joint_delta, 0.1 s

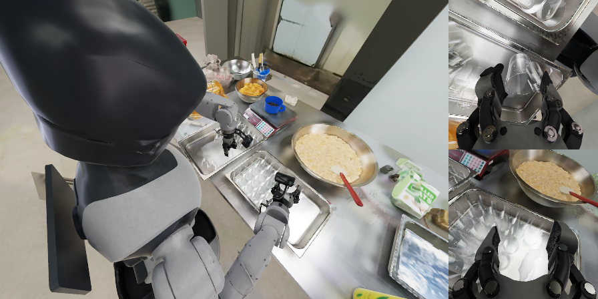R joints -92 -64 92 -129 -71 -13 42, 469 -215 214, 90 32 -31, 39 -89 22, 78. L joints -5 -48 2 -102 -3 -1 -78, 385 119 165, -4 -16 -99, -86 -50 12, 55. Camera 81 -256 843, 34 48 -81, 81 -58 0

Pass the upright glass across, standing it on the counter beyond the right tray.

R419487445478401511390499 L491410503556482548550483
